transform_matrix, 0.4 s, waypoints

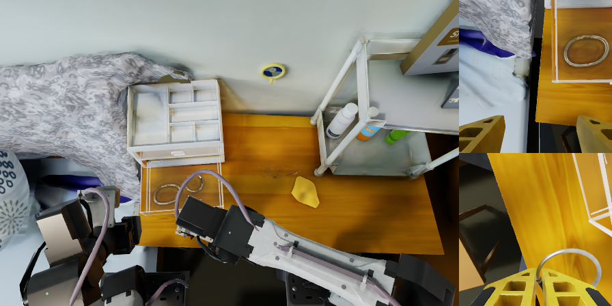R 124 29 97, 7 12 -99, 96 -28 3, 3. L 146 259 150, 47 3 -88, 6 -100 0, 54. Camera 68 13 807, 34 0 -94, -1 -100 0
right matrix: 0.278 0.958 0.066 0.124 0.951 -0.284 0.120 0.029 0.134 0.030 -0.991 0.097; gripper: 0.003
left matrix: 0.882 0.060 0.467 0.146 0.053 -0.998 0.029 0.259 0.468 -0.001 -0.884 0.150; gripper: 0.054

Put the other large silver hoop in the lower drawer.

right matrix: -0.021 0.986 0.166 0.193 0.969 -0.021 0.247 0.070 0.248 0.166 -0.955 0.120; gripper: 0.000
left matrix: 0.883 0.059 0.466 0.146 0.052 -0.998 0.028 0.259 0.467 -0.001 -0.884 0.150
